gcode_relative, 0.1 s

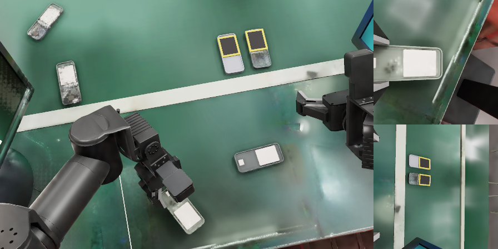R 477 -276 260, 75 2 -66, 3 -100 0, 106. L 372 59 57, -39 -19 -90, -46 89 1, 49. Camera 134 69 1131, 34 -7 -94, -19 -98 0

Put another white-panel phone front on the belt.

T1 G91 G1 X0.0 Y0.0 Z0.0 A0.0 B0.0 C0.0 S106.6
T2 G91 G1 X6.1 Y3.9 Z1.1 A-0.3 B0.1 C4.0 S35.3
